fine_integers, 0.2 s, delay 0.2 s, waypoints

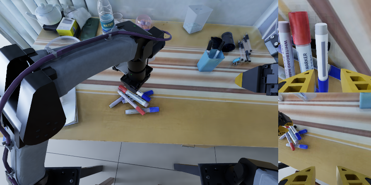R 240 -272 229, 46 43 -78, 16 -90 -41, 22. L 320 7 61, 2 -1 -100, 78 -62 2, 28. Camera 56 10 545, 43 -2 -90, -2 -100 1
24009,-27167,22910,-26034,-756,-6862,2167,32024,684,6064,28168,13545,215,2786

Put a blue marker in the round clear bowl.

24072,-27211,22904,-26026,-639,-6731,2038,31835,702,2673,28302,13547,46,2674
